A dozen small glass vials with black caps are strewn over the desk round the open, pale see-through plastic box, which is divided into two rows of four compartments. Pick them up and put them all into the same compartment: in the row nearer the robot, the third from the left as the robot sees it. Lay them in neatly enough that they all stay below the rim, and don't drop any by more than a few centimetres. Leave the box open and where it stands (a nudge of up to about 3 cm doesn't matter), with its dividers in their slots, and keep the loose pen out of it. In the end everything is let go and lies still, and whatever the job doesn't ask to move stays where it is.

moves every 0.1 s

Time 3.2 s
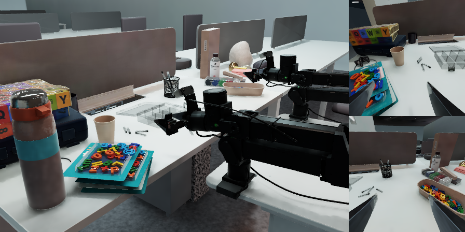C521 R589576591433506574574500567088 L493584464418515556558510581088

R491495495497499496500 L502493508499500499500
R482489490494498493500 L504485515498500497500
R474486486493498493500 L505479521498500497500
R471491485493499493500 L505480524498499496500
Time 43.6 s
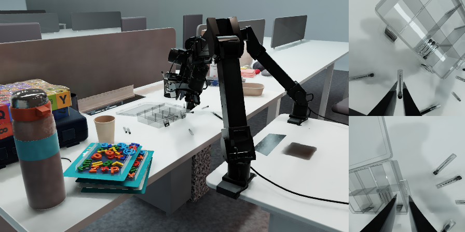C521 R506603569475597496580523556018 L513603531475595518495480598008

R511507527507517492500 L483495525503519496500
R511507528509520492500 L483496526504522496500
R512507527509521492500 L483496524505522497500
R510506522510521494500 L488497522506523498500
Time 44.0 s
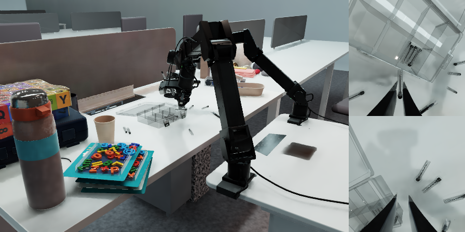C521 R509605577484598510592511538018 L506602539485595526518477596008

R510506520510521494500 L490497521507523498500
R509505518511520495500 L492497519508523499500
R508504515510518495500 L492496516508521499500
R506502510507512497500 L496496512506514499500
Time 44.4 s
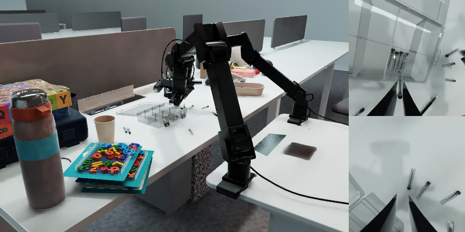C521 R511607583492597522598504518018 L503603544494593535540470587008

R506503509507511497500 L497496511506512500500
R506503510507511498500 L497496511506512500500
R506503510508511497500 L497496512506513500500
R506503509507509498500 L495497511506511500500
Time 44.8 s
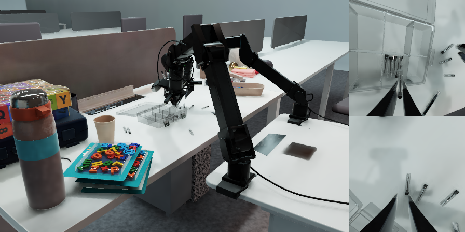C521 R512608585496596529600502507018 L502603547499592540552467579008

R506504509507508498500 L495498510506510500500
R505504509507508498500 L496497511506510500500
R504502508506506498500 L498496509505507500500
R504502504503504498500 L500495507504504500500
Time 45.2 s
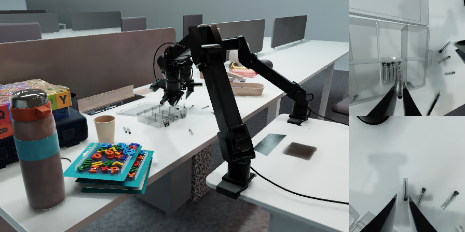C521 R513609587499594534600501499018 L500604548502590543559464573008

R503500503502502498500 L501495505503502499500
R503500502 L501495505503501499500
R504501502 L501496505503501499500
R504501502 L500496504
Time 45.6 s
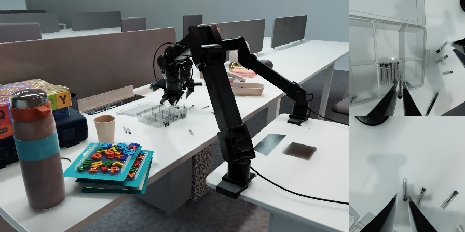C521 R513609588500594534600500498018 L501603549503590544559463572008

R503500502 L500497502
hold
hold
hold
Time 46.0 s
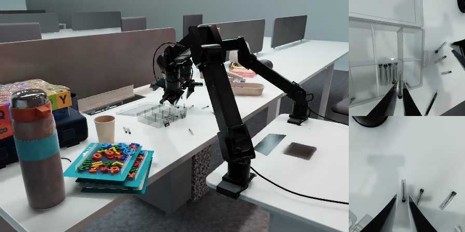C521 R514609588501593535600499498018 L501603550503589545559462571008

hold
R499506500 L499506500
R499512500 L499512500
R499516501 L499515500
R498515501 L499517500
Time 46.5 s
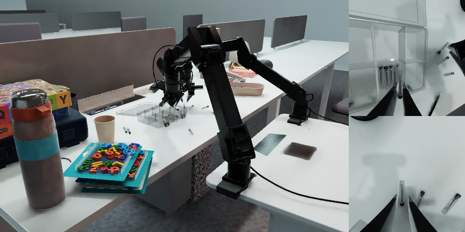C521 R514613588503593535600498498018 L500606550503589546559462571008

R497512501 L500515500
R497509501 L500514499
R498506501 L500510500
R498504501 L500508500
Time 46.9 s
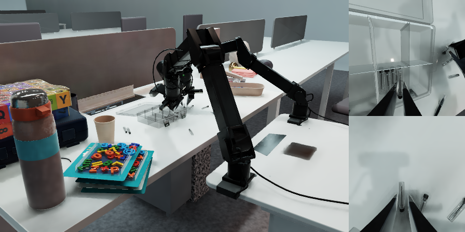C521 R514617588503593535600498498018 L500609550503589546559462571008

R498501502 L500505500499500500506
R498500501 L500505499499500500506
L501504499
L501503499
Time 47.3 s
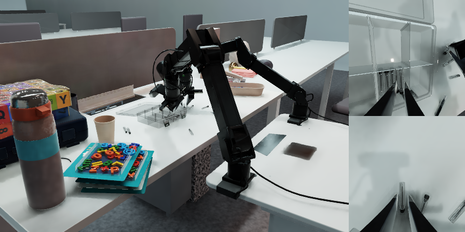C521 R514617588502593536600498498018 L500610550503589546559462571013

L500503499
L500503499
R499500501501500501488 L500503499
R499500501501500501488 L500502499
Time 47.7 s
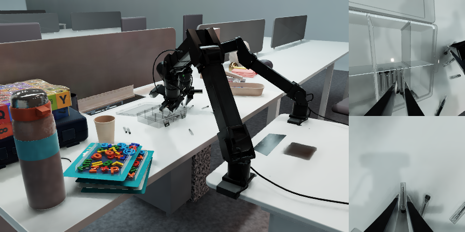C521 R513617588501593536600499498010 L500610550503589545559462571013

R500500501500500500495
hold
hold
hold
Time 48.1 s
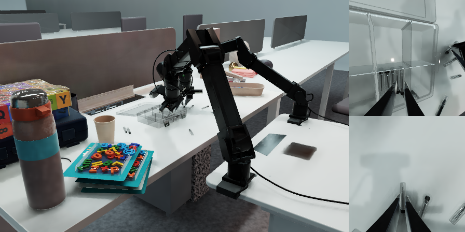C521 R514617588501593537600500498008 L500611550503589545559462571013

L500486500
L500473500
R501490499 L506475486500501501500
R501480498 L512484472500502502500
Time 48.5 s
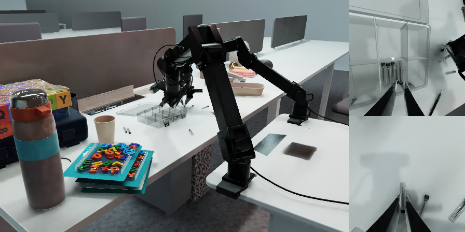C521 R514615588501593536600499498008 L501605546503590544560463571013

R501477498 L513493470
R504478485500497500500 L511496474501504503505
R507479473499495500500 L510496475502506504505
R505478468499495501500 L510496477501506505500
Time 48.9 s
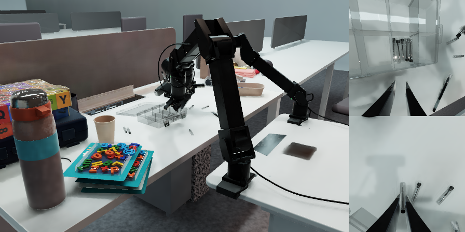C521 R515608582501593536600498502008 L506605534503590543564465568017

R500482465498493502500 L509497479501507506500
R498488464498492502500 L509498480500509506500
R497491465498492502500 L508498483500509506500
R491491465498488503500 L508499482500511508505
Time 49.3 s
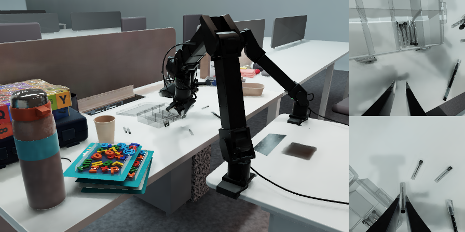C521 R515605569496594533599500512008 L510605526501591541573471562018

R487492465497485503500 L509499481499514509505
R489494477498489502500 L506498488500510507500
R488495479498487503500 L505499489499511507500
R486496479498483504500 L506500487499513509500
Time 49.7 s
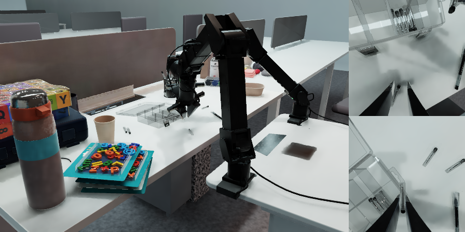C521 R511604560489595529596502528008 L513606520499592540584479551021

R484497477498479504500 L506500485498516510500
R482494477498477505500 L506499487498517510500
R483495482499477506500 L505499489498516510500
R484495485500478506500 L505500490498515509500
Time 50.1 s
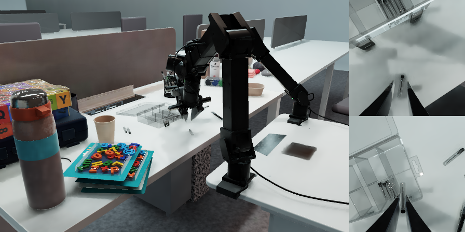C521 R506604553479595522585507552008 L515607515496593537594491534021

R484495487501479507500 L504500490498512508500
R485495487501481507500 L504500491498510506500
R489495492500487505500 L502499495499507504500
R490495493500490504500 L502500495500504502500
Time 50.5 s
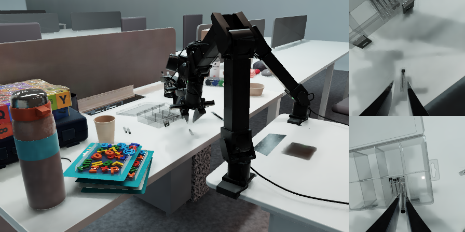C521 R502604550470594517573511568008 L516607512494593535597498523021

R492495494500491504500 L503501494500503502500
R491495494501491504500 L503501495
R491496493501493504500 L502500499
R490496492500494504500
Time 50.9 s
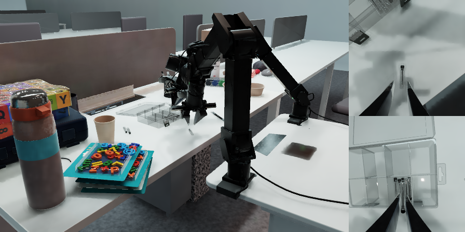C521 R500604548467593515566512574008 L517608510493593535598499521021

R490497492500494504500 L500498501
R493498495500496503500 L500498501
R495498497500498502500 L500498501
R496499498
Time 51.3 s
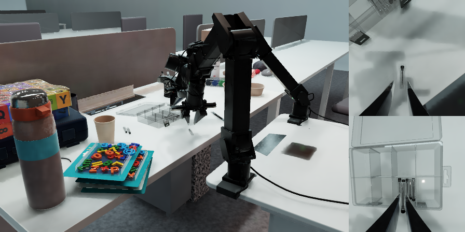C521 R499604547464592514564513576008 L517608510493593535598499521021

R497499498
R498499498
R498499498
R498499498
R498499498
hold
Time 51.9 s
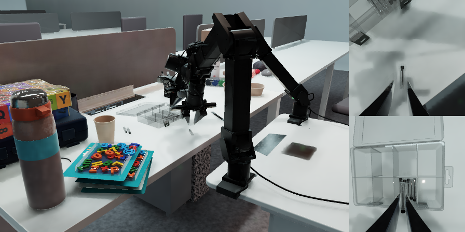C521 R498604547464592514563513576008 L517608510493593536598499521021

hold
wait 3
R500506500 L500506500496501499500
R500513500 L501513500492501499500
R500517500 L502518498490500498500
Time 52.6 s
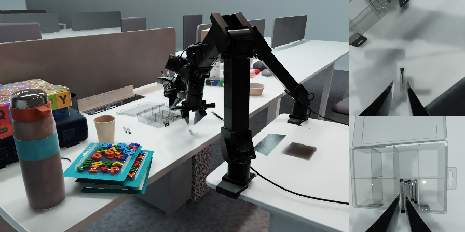C521 R498606547463592514563514576008 L517610511494595531598500520021

R500516500 L502518496490500498500
R500513500 L500515496494500498500
R500512501 L500514496496500499500
R501510501 L501511497
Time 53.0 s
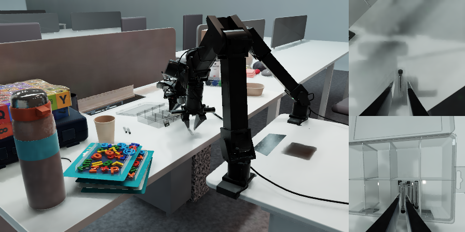C521 R498610547463592514563514577008 L517615511495597525598500520021

R501507501 L500509497
R501504501500500500505 L500505497499499500492
R501503501500500500505 L500504497499499500492
R502502501 L500504497499499500495
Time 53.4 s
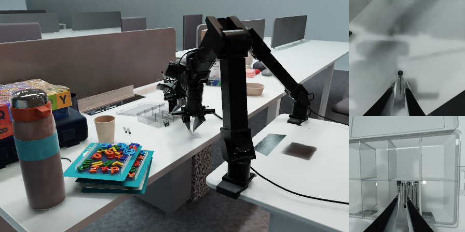C521 R498612546463592514563514577012 L517616511495597525598500520015

L500503498
L500503497
L500502498
L501502498499500499492
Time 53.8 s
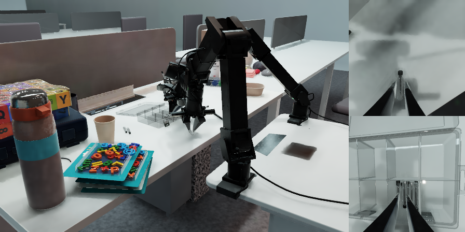C521 R498612547463592514563514577012 L517616510495597525598500520012

L500501499499500499492
hold
hold
hold
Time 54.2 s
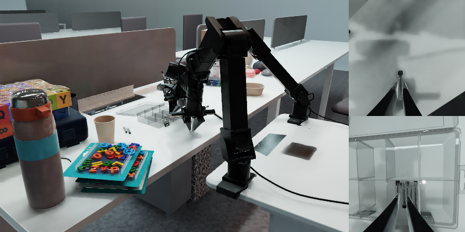C521 R498612547463592514563514577013 L517616510495597525598500520008

hold
R500486500
R500473500
R508472512498506498500 L501490500
R517481524496512497500 L501480500
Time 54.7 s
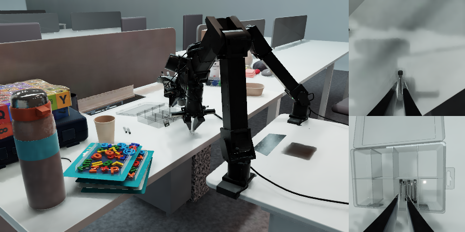C521 R499604549464592513565515575013 L518615510496597523598499520008

R520493528496513495500 L500477502
R520500529496514495506 L494476514502498501500
R520503526496514495506 L489478524501497500500
R519504523496514496500 L487480526501497500500
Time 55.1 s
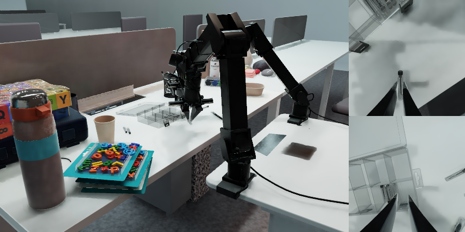C521 R506603560471595515578514561018 L515606516495597524598499521008

R518504523496515496500 L487487526501495499500
R517504522496516496500 L485490529501492499500
R514504517497514497500 L487493525501493499500
R514505517497516496500 L488494524502491499500
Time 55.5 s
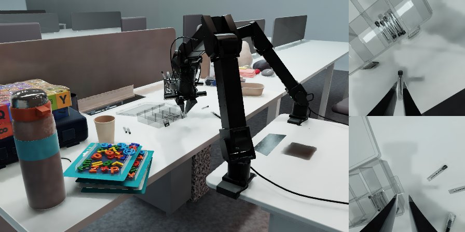C521 R511604568477596516588514546018 L511603526495597524596498528008

R515505518497519495500 L486494527502488499500
R515506520497522495500 L485495529503484498500
R515509520497523494500 L486496525502483498500
R514509516498523493500 L487496521502482498500
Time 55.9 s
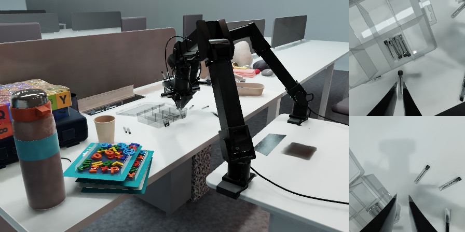C521 R515605574485598516597511522018 L506603536494597525589494545008

R513508514499522494500 L488497519503482498500
R513508512500522494500 L490497516503482498500
R512508512500523494500 L490497515503482498500
R511508511501523493500 L491497514503483498500
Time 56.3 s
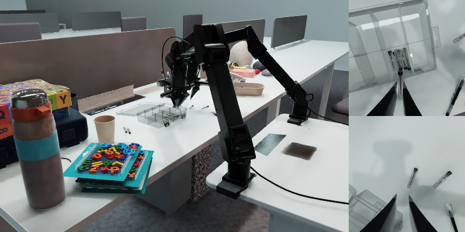C521 R518606578495598518600506495018 L503603542492596526578489562008

R512508511501523493500 L491498512503485499500
R510506507501515495500 L494498507502490500500
R509506506502514495500 L494497507502492500500
R508506506502514495500 L494496508502493500500
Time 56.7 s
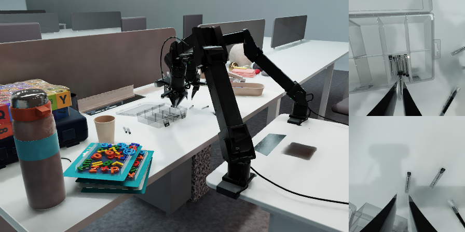C521 R519607580502598519597503476018 L502603545491596527569486571008

R509508507502514495500 L494497508502493500500
R508506505502509496500 L494499507501494501500
R506504503502504497500 L493499508501496501500
R504503501501502497500 L493499507501497501500
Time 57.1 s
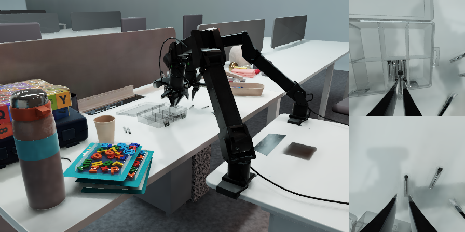C521 R520608582505598519594502467018 L500603548491596527565486574008

R504503501501501497500 L495498505
R504503501501501497500 L496497502
R505504501 L497497502
R503503500 L497497502
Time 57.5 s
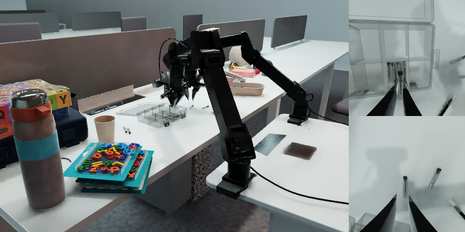C521 R521608582507598520594500466018 L500604548491596527565485575008

R502501500 L497497502
L497497501
L498497501
L498497501
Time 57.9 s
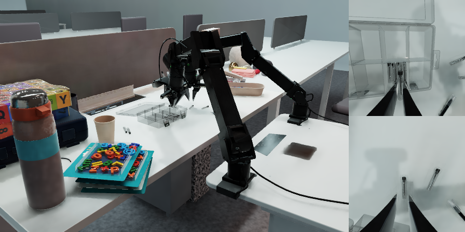C521 R521609582508598520594500466018 L500604548490596527564486575008

L499498501
L499498501
L500498500
hold
R500507500 L499504500
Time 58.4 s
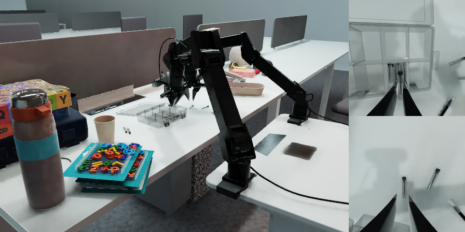C521 R522609582508598520594499466018 L499603549490596527564485575008

R500513501 L498510500
R500516501 L498514500500499500500
R499515502 L498514500
R499513502 L499514500
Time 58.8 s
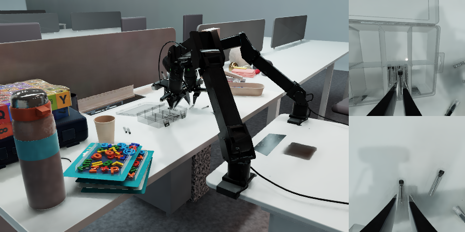C521 R522615582509598520594498466018 L499607548489595528564485576008

R498510502 L500513500
R498506502 L500511500
R499505502 L500509500
R500503501500500501496 L500507500499500500506
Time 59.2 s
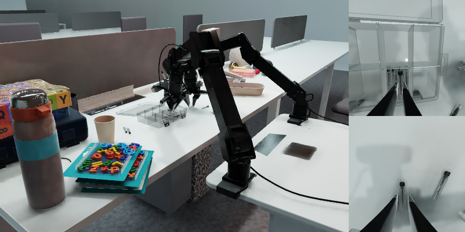C521 R522617582508598520594499466018 L499609549489595528564485576009

R500502501 L500506499499500500506
L501505499
L501505499
L501504499
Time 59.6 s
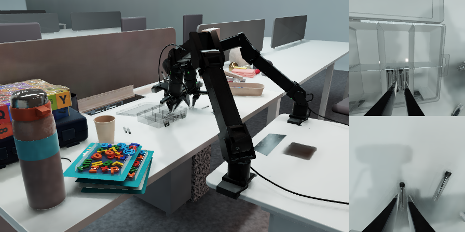C521 R522617582508598520594499466015 L499609549489595528564485576013

L501504499
R500500501499500500491 L500503500
R500500501499500500491
hold
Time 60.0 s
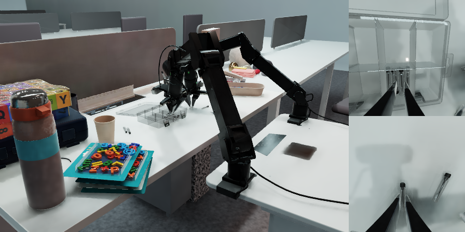C521 R522617582508598520594499465009 L499611548489596527563486576013

hold
hold
hold
L500486500
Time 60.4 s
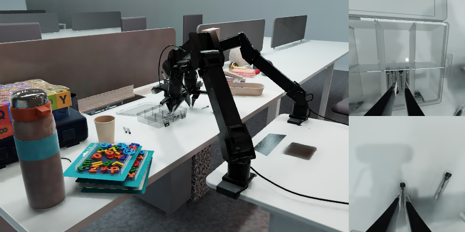C521 R522617582508598520594500465008 L499610549489595528564486576013

L500473499
R500490499 L488475490
R500480499500498501500 L477482480499501500500
R501478498 L474489480
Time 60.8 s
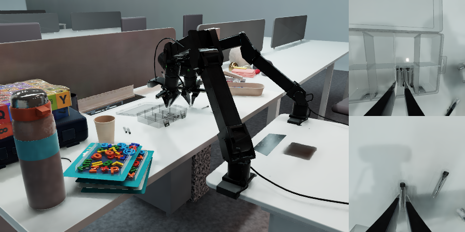C521 R522614582507598519594500466008 L492603545488595527563486577013

R502477487498494502500 L474495479499504500500
R501476476496491503500 L475498479499506500500
R500478471496489503500 L476498480500506500500
R495484468496488504500 L473499479500506501506
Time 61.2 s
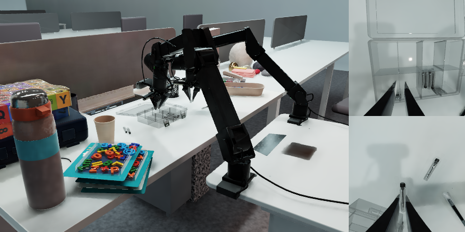C521 R522607574502599516597501477008 L482603537488596526566488574014

R491489467496487504500 L473500480500507501506
R489491470496489505500 L477500484500507501500
R485492471496487506500 L476500483500508502500
R481493471496484507500 L475501482500510502500
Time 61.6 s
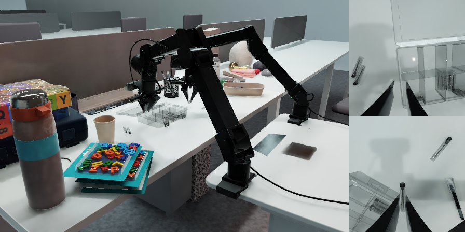C521 R518605562495599510600506493008 L472603530488596526571490570018

R477494472496481509500 L476502483500512502500
R476494474496480510500 L476503483499512502500
R478495480496480510500 L480504487499513502500
R480496483497480510500 L484504488498514502500
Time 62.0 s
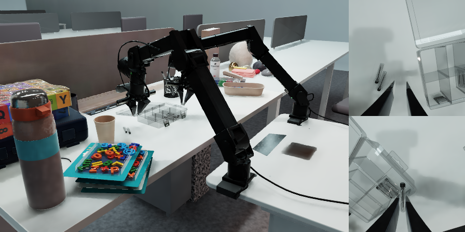C521 R510604554483599502597516517008 L462604523488596526580494560018

R482496485498480511500 L487504489498513501500
R482495486499480512500 L488504490498513501500
R482494488499480513500 L490504492499512501500
R483494490499480513500 L491503493499512501500
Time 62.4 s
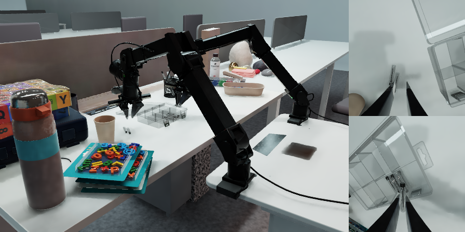C521 R505605549472596495588528539008 L457605519489596525587498549018

R484494491500481513500 L492503494499511501500
R485494493500482513500 L494503494499510500500
R489493496500488510500 L498502497500506500500
R490493497500490509500 L498502497500505499500
